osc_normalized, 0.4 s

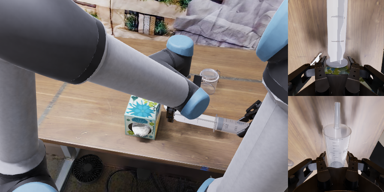R 431 -237 67, 5 50 -87, -100 9 0, 46. L 454 7 65, -1 0 -100, -100 9 1, 48. Camera -119 0 713, 70 13 -70, 18 -98 -1

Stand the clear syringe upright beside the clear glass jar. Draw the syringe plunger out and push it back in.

[0.007, 0.071, 0.089, 0.000, 0.000, 0.000, 0.87, -0.010, -0.119, 0.086, 0.000, 0.000, 0.000, 0.80]
